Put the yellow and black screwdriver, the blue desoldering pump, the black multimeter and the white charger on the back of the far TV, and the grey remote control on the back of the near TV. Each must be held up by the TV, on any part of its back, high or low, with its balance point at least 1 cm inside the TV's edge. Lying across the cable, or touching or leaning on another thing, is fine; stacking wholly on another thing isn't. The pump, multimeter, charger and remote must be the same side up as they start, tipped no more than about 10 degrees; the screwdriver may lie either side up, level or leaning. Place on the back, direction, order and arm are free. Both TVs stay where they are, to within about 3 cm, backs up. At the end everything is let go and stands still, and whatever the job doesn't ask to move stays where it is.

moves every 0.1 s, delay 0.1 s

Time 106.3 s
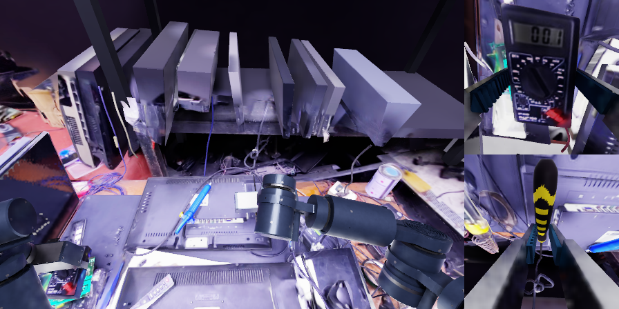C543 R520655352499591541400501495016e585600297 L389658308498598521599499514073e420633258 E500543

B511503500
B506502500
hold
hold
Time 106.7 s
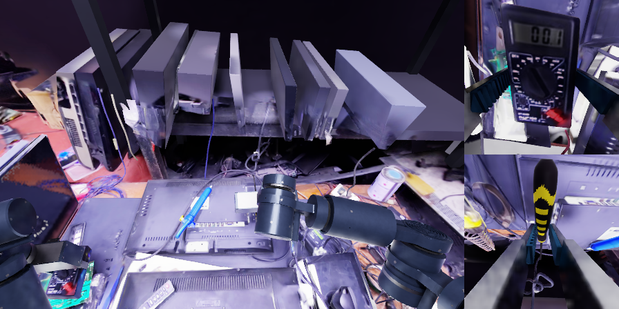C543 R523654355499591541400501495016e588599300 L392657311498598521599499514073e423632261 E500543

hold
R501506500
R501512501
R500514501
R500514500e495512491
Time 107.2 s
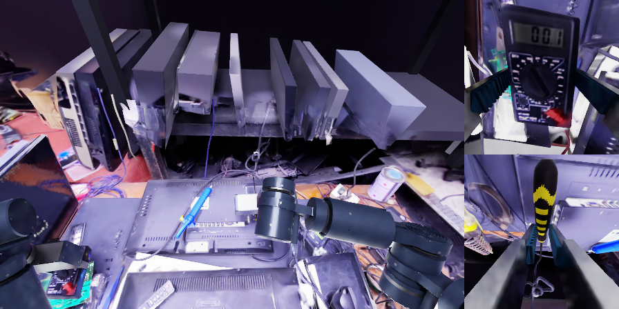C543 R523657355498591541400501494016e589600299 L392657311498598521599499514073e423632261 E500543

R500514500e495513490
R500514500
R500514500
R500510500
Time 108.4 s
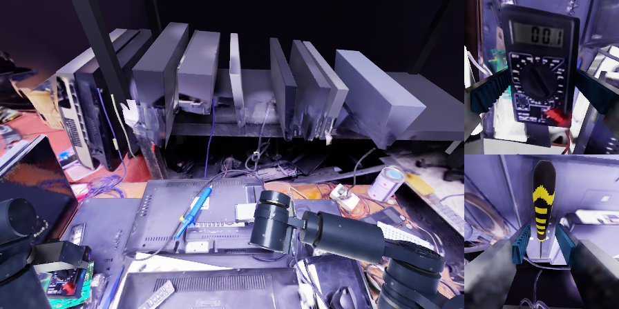C543 R523668355499591540400502495033e587607295 L392657311498598521599499514073e423632261 E500543

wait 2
R500494500
R500488500
R500485500
R500485500
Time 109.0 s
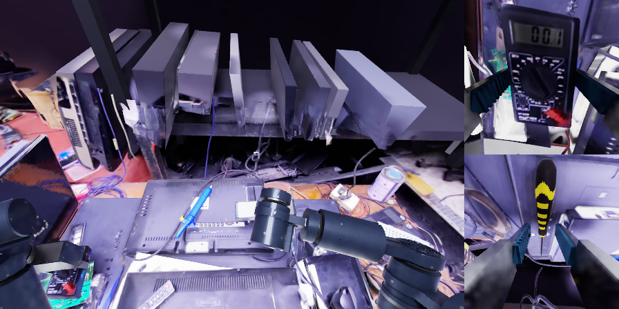C543 R524665355500591541400502495033e587606295 L392657311498598521599499514073e423632261 E500543

R500490500
R499490500500500500530
R500487500500500500530
R500486500500500500513e496501498
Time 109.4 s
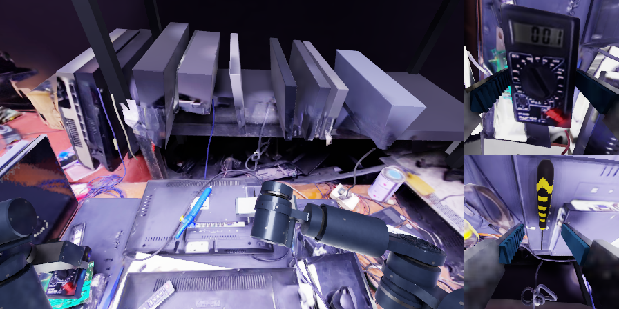C543 R524660355500591541400502495056e586604296 L392657311498598521599499514073e423632261 E500543

R500486500e494501498
R499486499
R500490500
R500490501
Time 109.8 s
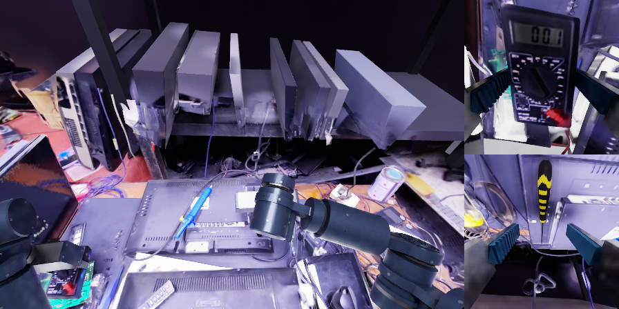C543 R524654355500591541400502495063e585603297 L392657311498598521599499514073e423632261 E500543

R500487500
R499485500
R500486500e494500499
R500486500e493501498
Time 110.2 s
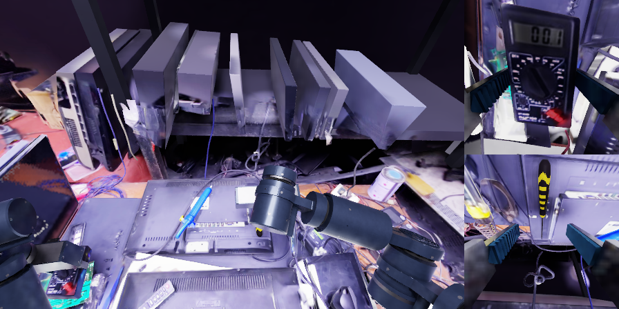C543 R524649356500591541400502495063e584601298 L392657311498598521599499514073e423632261 E500543

R499490499
R499496500
hold
hold
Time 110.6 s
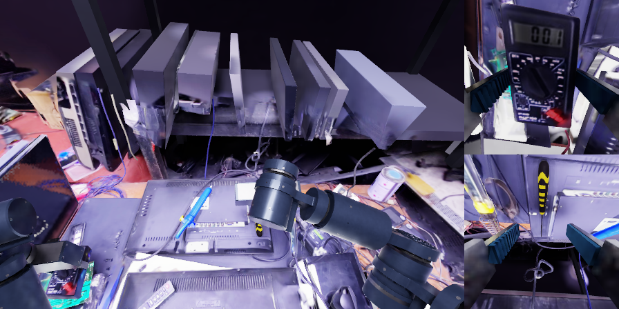C543 R524646355500591540400502495063e583601297 L392657311498598521599499514073e423632261 E500543

hold
L503499505e500499502
L511498519501503500490e501497506
L522496535502507500490e501494512
L534493548503509500490e501491518
L544492555503510500490e502489522
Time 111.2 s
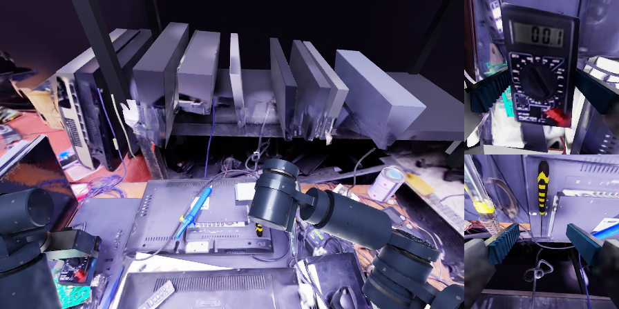C543 R523646355500591540400502495063e583601297 L398656321498598522600500509073e424630265 E500543

L552493556502511500490e502486524
L555495551501510500490e502485525
L557496545500509500490e503483525
L554499536499507500490e503483523
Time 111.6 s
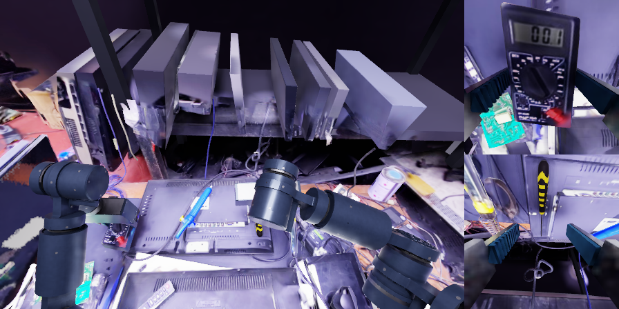C543 R521647354500591540400502496063e580602296 L418656343502597524600500494073e421626274 E500543

L547501528499505500490e502484520
L538503519498504500490e502486516
L527503513498502501490e502489512
L515502507e501493507
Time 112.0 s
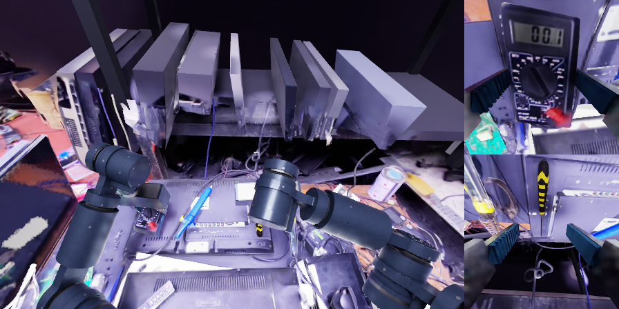C543 R521647354500591541400502496063e580602296 L436657353503598521599500487073e423620282 E500543

L506500503e500498502
hold
hold
hold
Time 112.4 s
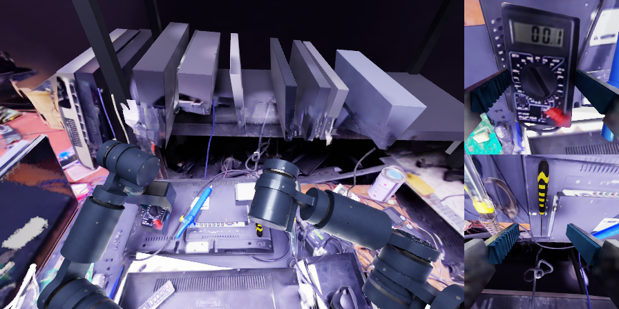C543 R521647354500591540400502496063e580602296 L439657355503598521599500487073e423619283 E500543

hold
L499506500
L498511500500501499490
L499508500
L499505500
L500506500e491501501
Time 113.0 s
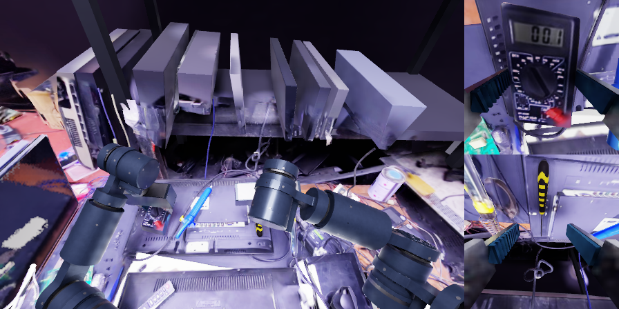C543 R521647354500591540400502496063e580602296 L439659355504598521599499487073e422620283 E500543

L500506500e490501502
L499504500
L500502500499500500516
L500501500499500500516
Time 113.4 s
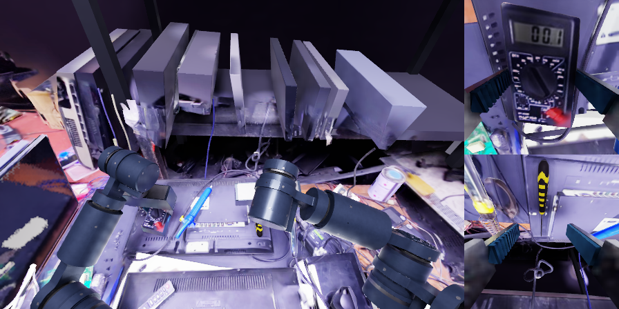C543 R521647354500591540400502496063e580602296 L439662355504598521599499486077e419620283 E500543

L500500499500500500506
hold
hold
hold
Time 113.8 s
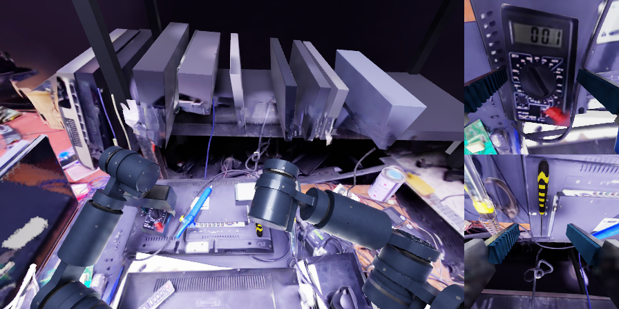C543 R521647354500591541400502496063e580602296 L439662355504598520599499486089e419620283 E500543

L500494500
L500488500
L500486500
L500486500
L500490500e494496507
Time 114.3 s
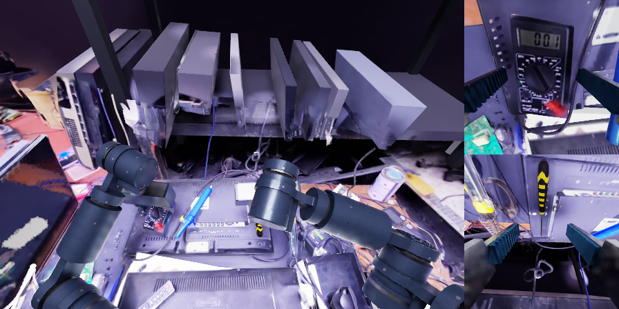C543 R521647354500591541400502496063e580602296 L439658355503598520599499486089e419619284 E500543

L500489501e493495507
L499487500
L500489500
L500495500
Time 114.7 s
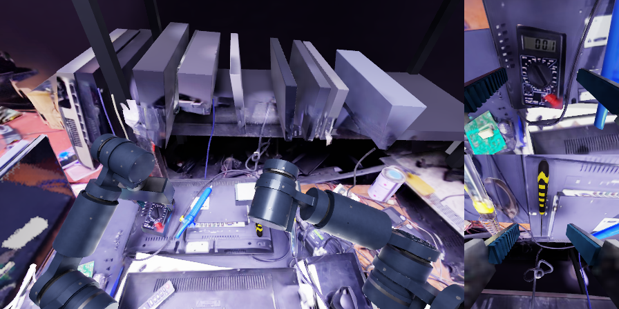C543 R521647354500591541400502496063e580602296 L439653355504598520599499486089e418617287 E500543

hold
hold
hold
L504491494502499503500e508500497
L511469480508498507500e524501488
